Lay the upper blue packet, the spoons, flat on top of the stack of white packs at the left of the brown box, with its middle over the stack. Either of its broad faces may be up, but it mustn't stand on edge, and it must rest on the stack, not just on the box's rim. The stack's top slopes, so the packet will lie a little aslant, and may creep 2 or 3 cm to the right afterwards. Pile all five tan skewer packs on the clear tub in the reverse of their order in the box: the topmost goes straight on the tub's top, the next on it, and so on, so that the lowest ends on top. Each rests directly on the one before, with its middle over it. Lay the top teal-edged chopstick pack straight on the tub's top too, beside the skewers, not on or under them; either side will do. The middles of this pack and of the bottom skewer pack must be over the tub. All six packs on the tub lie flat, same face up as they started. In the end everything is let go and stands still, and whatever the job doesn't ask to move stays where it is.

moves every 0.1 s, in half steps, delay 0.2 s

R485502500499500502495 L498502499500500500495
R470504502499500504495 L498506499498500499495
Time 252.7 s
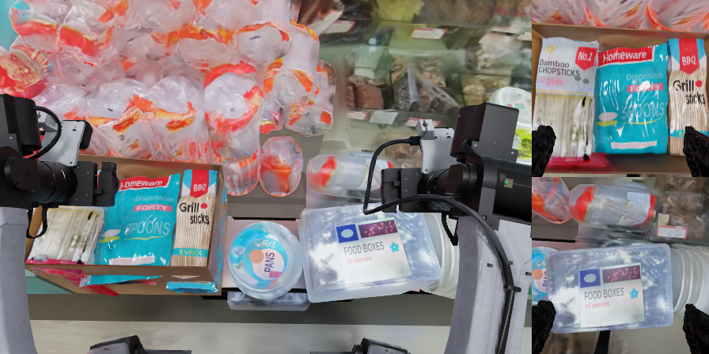C561 R564639318501590544600499501094 L427639321499589546600501499094

R444508500496498505488 L496512501498500501488
R427512500495500509490 L496518501496500501490
R407516498495502511481 L492522500496498501481
R396518499494506513485 L489524501497498503485
R385518500494508515478 L487526502497498503478
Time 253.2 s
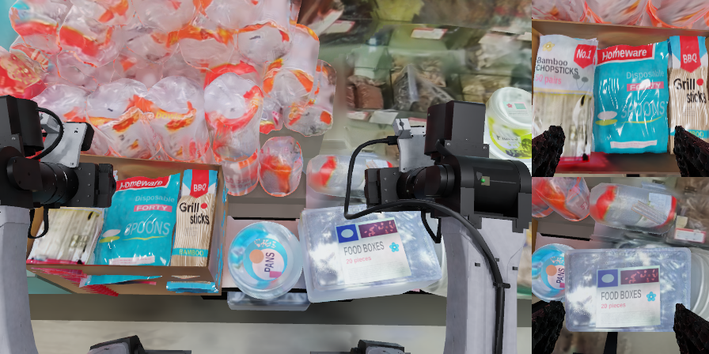C561 R553640319495590543600502507077 L427641321500590544600501499077

R382518503494510515485 L485524502497498503485
R383522509494512515478 L481520501498496506478
R382526513492514514485 L481522501496496505484
R381524515494514515478 L481524501496498505477
R379520515494514515485 L481522501496498505485
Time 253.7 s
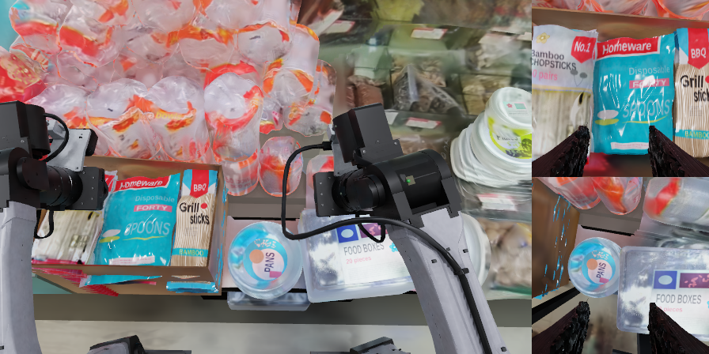C561 R527643317484592537598512513041 L426647321499591540600501500041

R377516516496512515481 L479526500496498507481
R374510519499512518487 L479526500494498507488
R373508521499510518489 L475528499492498506490
R370510523498508520495 L473528500492496506495
R369516522496506522492 L471534500488496507492
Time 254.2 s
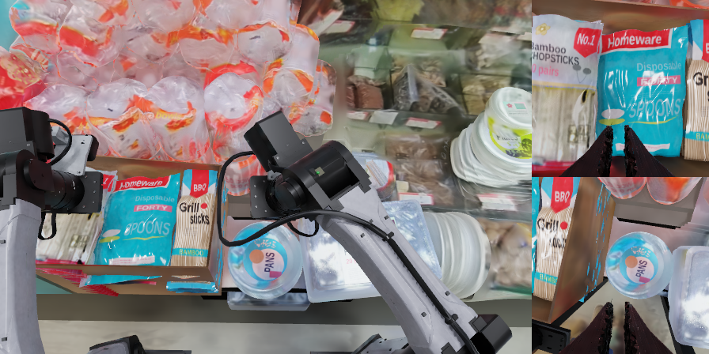C561 R501651317478593528597519512010 L423651321497593537600502501010

R365522519494504521500 L469536499486498506500
R362526516493502523500 L466536501485498508500
R358528515491500524500 L465538498485498508500
R363534512489500524500 L466542496483498508500
R365538513489500524500 L466544496483498508500
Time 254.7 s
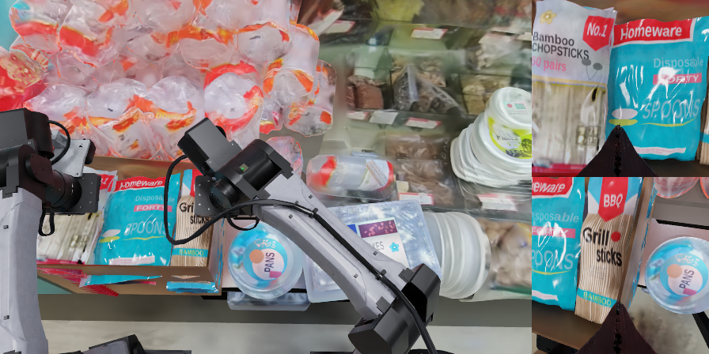C561 R476659320471593524596527512000 L419657321494595531600505503000

R391550508488500519500 L472560496483498508500
R413560504489500516500 L476574495484500506500
R444556505493502510500 L483574495486500504500
R464554502496502507500 L485564500491500504500
R480542498 L487538502496500505500
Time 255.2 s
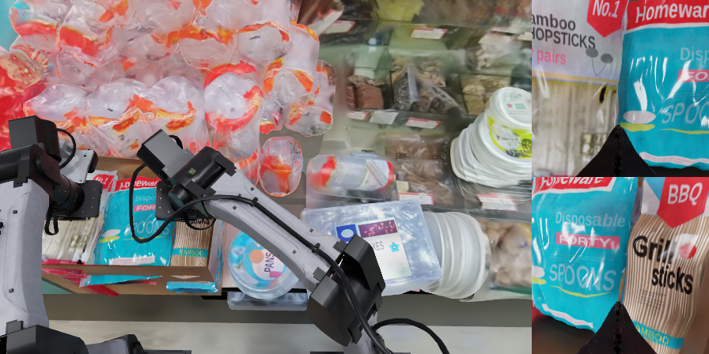C561 R457671322464592517593535511000 L415668321492597521600508504000

R485528496 L489518501
R485514496 L492506500
R487512494 L493504496
R490514491 L493506494
R490514491 L496506493
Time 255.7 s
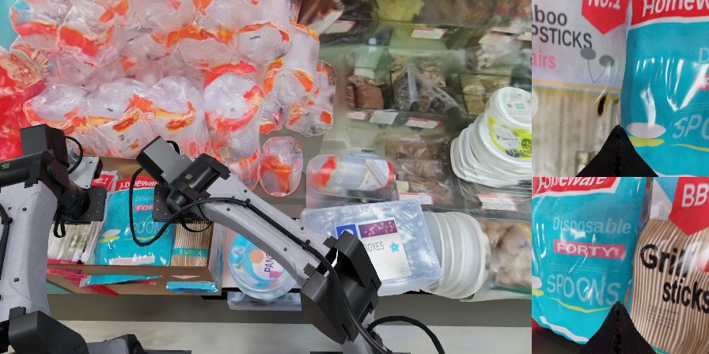C561 R454675323462591518593536510000 L414674321490598520600509504000

R492514491 L496506493
R495512494 L498504493
R499508498 L497502495
L499502496
L499502496
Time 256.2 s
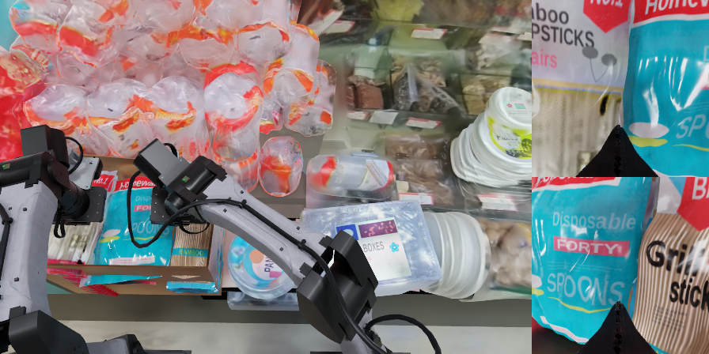C561 R453677322462591516592537509000 L413674321489598519599510504000

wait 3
L503502497
hold
R500510500 L501520496
R501522498 L501536498
R499532498 L501550498
R496530499 L495544509506498502500
R491516502 L493526517510498503500
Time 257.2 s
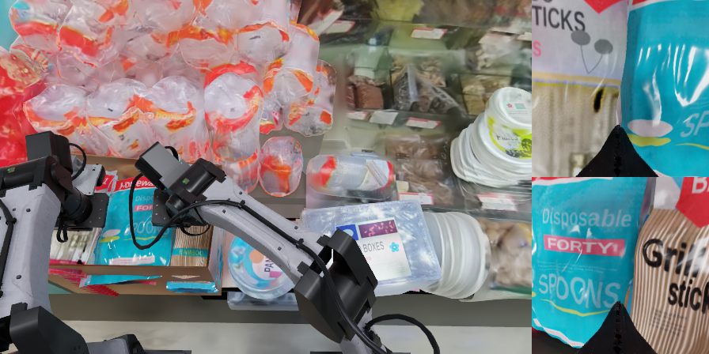C561 R454680321463592515593536509000 L414679318491598515600509503000

R491512504503498503500 L492518521512498503500
R491510504 L492516521512498503500
R494512500 L495518517510498503500
R496516501 L497518516509500498500
R494516500 L500518515508500494500
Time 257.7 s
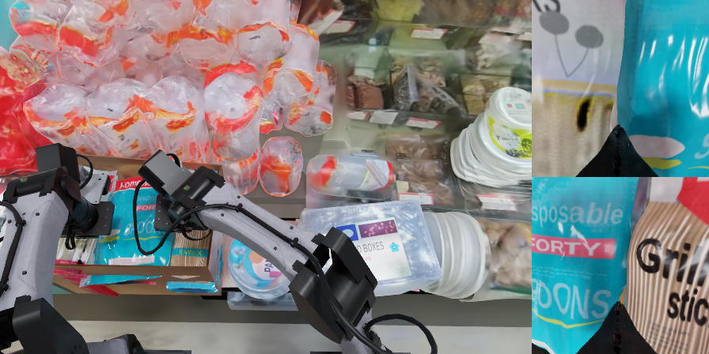C561 R453684321463592515593536509000 L414686318490598514599509504000

R494512500 L502512515507502490500
R494510500 L508510515507504477500
R492510500 L513512514508506465500
R491510502 L517510513507508454500
R491510502 L519504514508510450500
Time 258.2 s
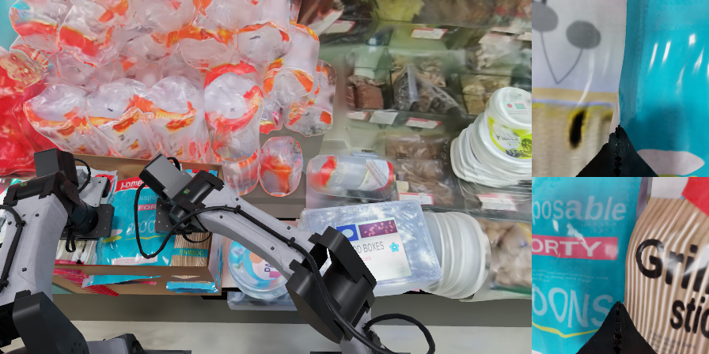C561 R453687321462591516593537509000 L414689318496599515600503503000

R494506500 L513498514506510464500
R496502501 L506498514508508481500
L500498515506508493500
L496498513506506500500
L494498515504504499500
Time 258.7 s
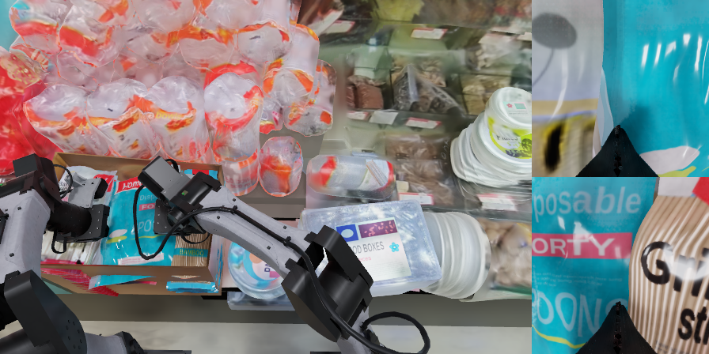C561 R452688321462591515593537510000 L417690318520597516598480502000

L492498514
L492498514
L492498514506502502500
L492498514506502502500
L492498514506502502500
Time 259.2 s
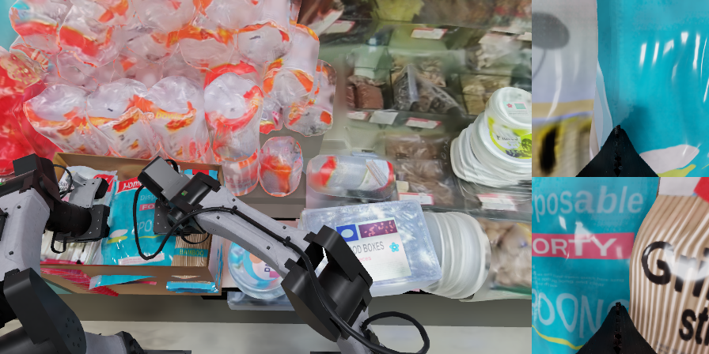C561 R452688321462591515593537510000 L417690318521596516598478500000

R493498502 L496496513506502502500
R487496500 L502496515506502502500
R481494501 L508494515506502502500
R477492500 L511492514506500502500
R479490500 L509492513506500502500
R481490501 L507492512506500502500
R484490499 L509492513506500502500
R484488499 L509492513506500502500
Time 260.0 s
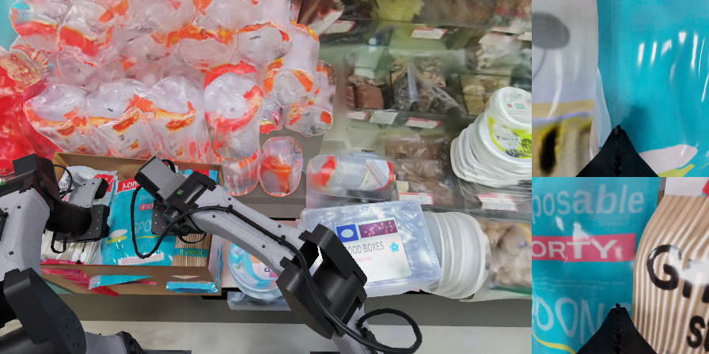C561 R451689321464592515593535509000 L417690318521596516598478501000

R484488499 L507492512506500502500
R484488499 L509492513506500502500
R485488502 L509492513506500502500
R485490500503498505500 L509492513506502502500
R487490500502498507500 L509492513508502500500
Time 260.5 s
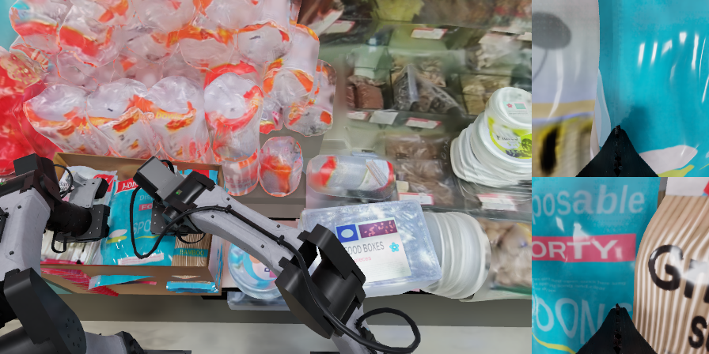C561 R451689321465592515594534509000 L417690318521597515598479501000

R487490500502498507500 L509492513508502500500
R487490500502498507500 L509492513508502500500
R487490500502498507500 L509492513508502500500
R489490501502498507500 L509492511507502498500
R491490502 L512492510505502497500
R491492502 L513494504504502495500
